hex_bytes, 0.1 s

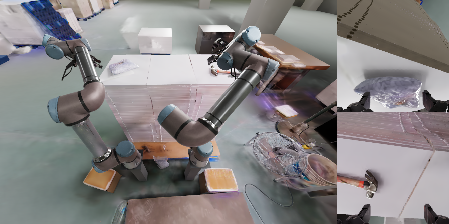R 326 381 783, -10 72 68, -99 1 -15, 88. L -528 458 893, 66 66 36, -47 -1 88, 88. Camera 567, 1 75 66, 100 -1 0

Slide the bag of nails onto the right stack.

80080080080080080000082280283D804800808000
